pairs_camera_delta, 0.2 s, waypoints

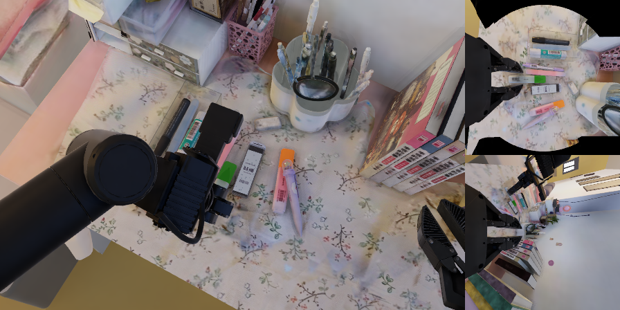R 259 72 633, -32 -76 57, 94 -32 10, 21. L -38 78 841, 10 15 98, 92 37 -15, 35. Camera 833, 0 -38 -92

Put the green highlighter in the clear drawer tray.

R: position x=+0 y=+0 z=+0 grip=+1 | L: position x=+1 y=+5 z=+7 rotation rx=+0.0 ry=-0.2 rz=-0.4 grip=-18
